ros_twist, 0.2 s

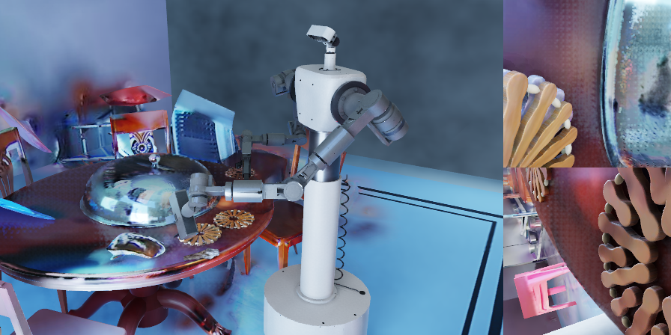R 256 -294 61, 31 83 -46, -15 -43 -89, 93. L 681 78 75, 14 -79 -59, 11 -59 80, 94. Camera 948 1676 882, -32 -88 -34, -94 34 0

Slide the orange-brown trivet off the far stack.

right_twist: {linear: {x: -0.027, y: -0.042, z: 0.000}, angular: {x: 0.00, y: 0.00, z: 0.00}}
right_gripper: {position: 0.094}
left_twist: {linear: {x: 0.024, y: -0.014, z: -0.013}, angular: {x: 0.00, y: 0.00, z: 0.00}}
left_gripper: {position: 0.094}
